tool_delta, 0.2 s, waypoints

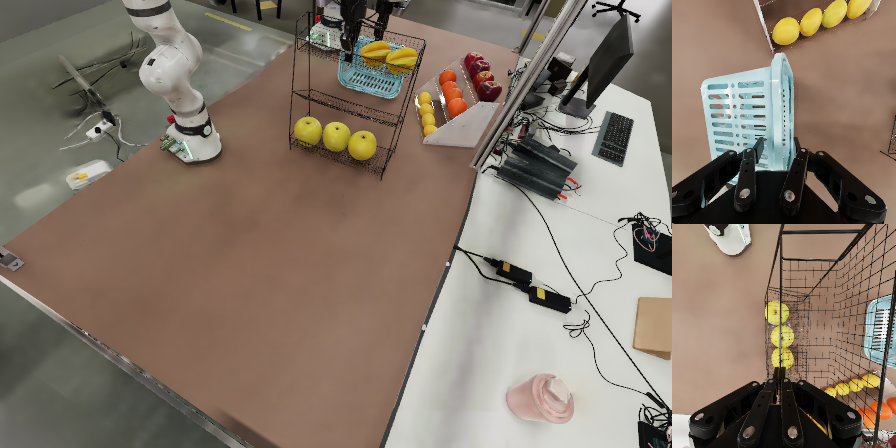R 75 480 987, 2 100 1, 37 -2 93, 5. L 238 640 1475, 0 100 -1, -37 -1 -93, 52. Camera 877, 6 82 58, 100 -7 0

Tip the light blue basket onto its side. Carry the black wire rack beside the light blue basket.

R500500500500500500495 L498499501491500499499
